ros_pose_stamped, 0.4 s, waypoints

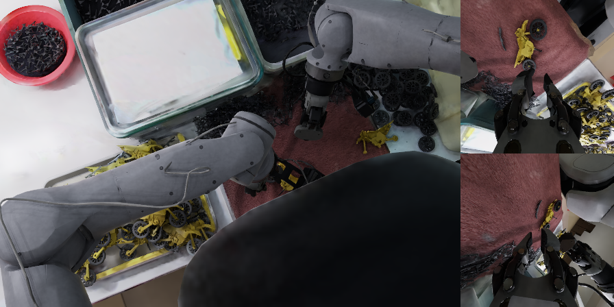R 294 -196 65, -61 36 -70, -61 35 71, 17. L 233 -68 84, -20 -17 -96, -64 77 0, 17. Camera 194 29 944, 14 -6 -99, -37 -93 0
right_pose: {position: {x: 0.2936, y: -0.1957, z: 0.0646}, orientation: {x: 0.463, y: -0.799, z: -0.335, w: 0.189}}
right_gripper: {position: 0.0170}
left_pose: {position: {x: 0.2326, y: -0.0679, z: 0.0839}, orientation: {x: 0.337, y: -0.932, z: 0.046, w: 0.125}}
left_gripper: {position: 0.0169}

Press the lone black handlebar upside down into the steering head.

right_pose: {position: {x: 0.3068, y: -0.2205, z: 0.0994}, orientation: {x: 0.251, y: -0.895, z: -0.350, w: 0.118}}
right_gripper: {position: 0.0181}
left_pose: {position: {x: 0.2348, y: -0.0667, z: 0.0840}, orientation: {x: 0.334, y: -0.934, z: 0.044, w: 0.118}}
left_gripper: {position: 0.0178}
